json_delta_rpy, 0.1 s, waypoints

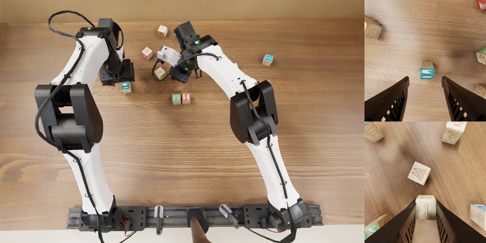R 498 61 26, 16 41 -90, 92 -40 -2, 30. L 454 246 58, 3 0 -100, 15 -99 0, 57. Camera 65 30 786, 31 0 -95, -2 -100 -1

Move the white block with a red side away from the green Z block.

{"right": {"position": {"x": -20.2, "y": -9.7, "z": 60.0}, "rotation": {"roll": 0.4, "pitch": -0.6, "yaw": 0.1}, "grip": 0.22}, "left": {"position": {"x": -0.4, "y": 0.0, "z": -0.1}, "rotation": {"roll": -0.2, "pitch": 0.3, "yaw": -0.1}}}
